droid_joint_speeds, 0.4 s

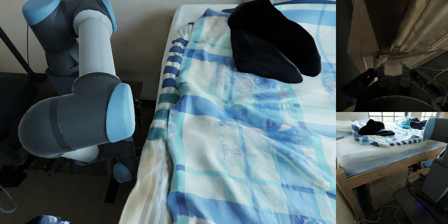R joints -249 2 107 -168 -34 -36, 427 -166 -382, 67 57 -48, -37 -31 -88, 46. Camera 443 -570 483, -6 61 -79, 100 9 0

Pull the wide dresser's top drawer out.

[-0.08, -0.07, -0.01, 0.35, -0.17, -0.36, 0.46]
